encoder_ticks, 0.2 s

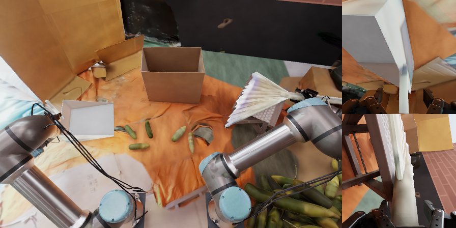R joints 21 -32 60 -53 -22 -57, 597 -694 261, 73 66 -16, 22 -1 97, 68. L joints 137 -37 94 -178 -134 35, 542 727 169, 76 -20 -62, 10 98 -19, 76. Camera -105 2 1239, 51 1 -86, -1 -100 -2
2292,1686,2731,1440,1796,1397,68,3604,1627,3115,24,522,2446,76

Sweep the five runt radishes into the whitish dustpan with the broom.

2293,1691,2726,1446,1798,1392,68,3595,1635,3103,21,526,2434,48
